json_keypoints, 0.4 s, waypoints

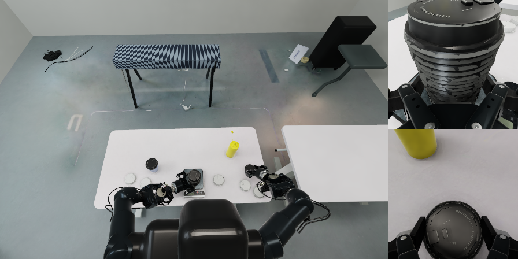R 418 -409 52, 54 20 -82, 34 -94 0, 73. L 349 -10 66, 45 -78 -43, -87 -49 0, 84. Camera 56 4 1252, 49 -1 -87, -2 -100 1
{"right": {"points": [354.2, -432.6, 150.5, 402.5, -365.3, 52.0, 434.5, -452.7, 51.9]}, "left": {"points": [295.2, 84.6, 117.2, 303.6, -35.2, 65.5, 393.8, 16.0, 65.6]}}

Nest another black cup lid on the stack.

{"right": {"points": [353.2, -425.4, 164.6, 402.0, -360.2, 66.1, 433.3, -442.1, 66.5]}, "left": {"points": [295.2, 84.4, 117.5, 306.3, -33.7, 65.6, 391.0, 14.5, 65.6]}}
